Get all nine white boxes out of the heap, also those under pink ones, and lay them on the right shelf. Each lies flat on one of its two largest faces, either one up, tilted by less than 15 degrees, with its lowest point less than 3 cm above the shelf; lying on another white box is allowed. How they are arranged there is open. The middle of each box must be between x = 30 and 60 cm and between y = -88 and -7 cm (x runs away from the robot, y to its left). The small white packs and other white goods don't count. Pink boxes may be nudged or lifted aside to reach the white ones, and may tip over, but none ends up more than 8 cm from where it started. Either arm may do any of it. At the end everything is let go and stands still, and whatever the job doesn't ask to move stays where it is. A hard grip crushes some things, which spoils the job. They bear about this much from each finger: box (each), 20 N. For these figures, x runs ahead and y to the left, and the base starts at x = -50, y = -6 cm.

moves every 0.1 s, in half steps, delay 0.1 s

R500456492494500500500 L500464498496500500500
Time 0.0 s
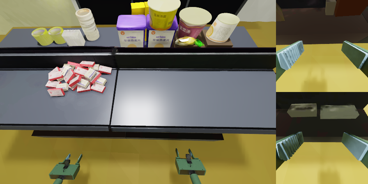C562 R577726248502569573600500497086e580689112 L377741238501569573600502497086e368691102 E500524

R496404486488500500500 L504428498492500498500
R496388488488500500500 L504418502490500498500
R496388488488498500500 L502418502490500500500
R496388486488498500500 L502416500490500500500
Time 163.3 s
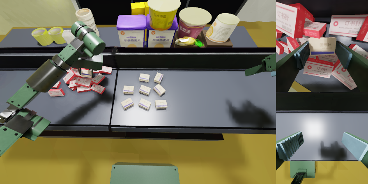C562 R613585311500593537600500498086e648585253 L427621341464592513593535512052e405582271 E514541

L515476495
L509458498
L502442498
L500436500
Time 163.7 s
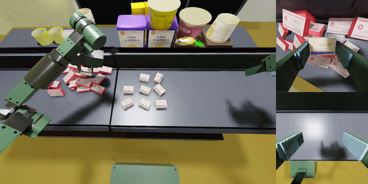C562 R613585311500593537600500498086e648585253 L430615340464592512593535512052e407579272 E514541

L500436500
L502462500
L502490500
hold
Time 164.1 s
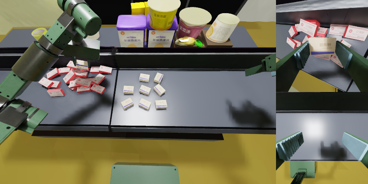C562 R613585311500593537600500498086e648585253 L430603340465593513593534512052e408572274 E514541

hold
L530510503498504491500e516506500
L610538505494516474500e563520496
L695566500489528458500e607532490
L740574484485532451500e632534479
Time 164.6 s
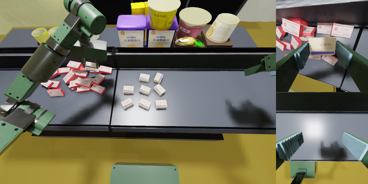C562 R612585312500593537600500498086e648585254 L440606341474596513596526507052e413574274 E514541

L727560469486528454500e621526473
L652536472491518469500e579516479
L561514485496508489500e533506491
L511502496
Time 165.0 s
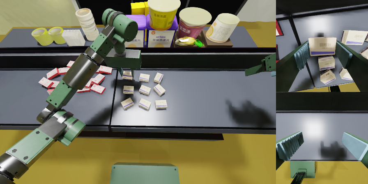C562 R613585311500593537600500498086e648585254 L485619336506600506599494485052e437580269 E514541

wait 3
L500504502
L500508502
L500508500
L500508500
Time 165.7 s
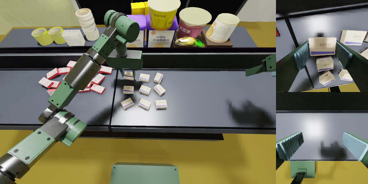C562 R613585311501593537600500497086e648585253 L487620336507600505599494484052e438580269 E514541

L500508500
L500510500
L500510500
L498510500e487500503
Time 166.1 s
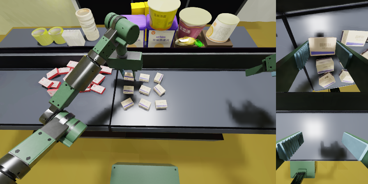C562 R613585311501593537600500497086e648585253 L487622336507600505599493484052e438581269 E514541

L500508500e487498503
L500508500
L500508500
L500506500
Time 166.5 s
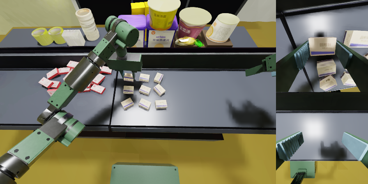C562 R613585311501593537600500497086e648585253 L486624336507600506599494484052e436581269 E514541

hold
hold
hold
L500500500498500500514
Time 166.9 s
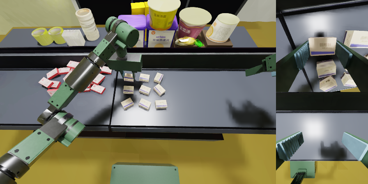C562 R613585311501593537600500497086e648585253 L486625336507600506599494484052e436582269 E514541

L500498500498500500512
hold
hold
hold
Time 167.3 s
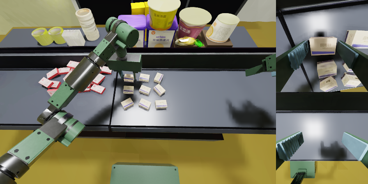C562 R613585311501593537600500497086e648585253 L486625336507600505599494485065e436581270 E514541

hold
L500460500
L500420500
L498406502
L502406500
L502446502
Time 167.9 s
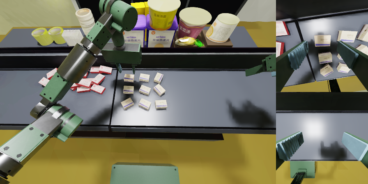C562 R613585311501593537600500497086e648585253 L485610336507600505599494485065e437573272 E514541

L500486502
hold
hold
hold
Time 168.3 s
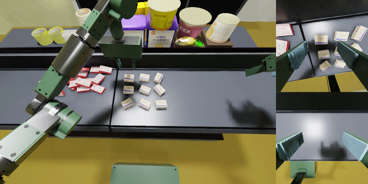C562 R613585311501593537600500497086e648585253 L486605337507600505599494485065e438569273 E514541

hold
hold
hold
hold
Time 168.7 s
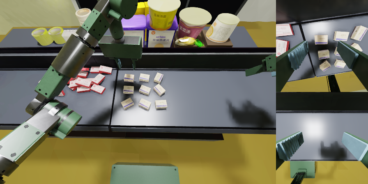C562 R613585311501593537600500497086e648585253 L486605337507600505599494485065e438569273 E514541

hold
hold
hold
hold
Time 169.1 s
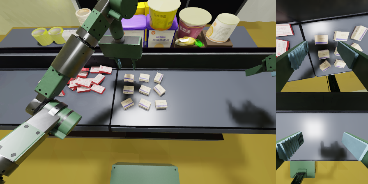C562 R613585311501593537600500497086e648585253 L486605337507600505599494485065e438569273 E514541

hold
hold
hold
hold
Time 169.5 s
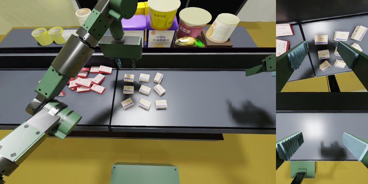C562 R613585311501593537600500497086e648585253 L486605337507600505599494485065e438569273 E514541

done
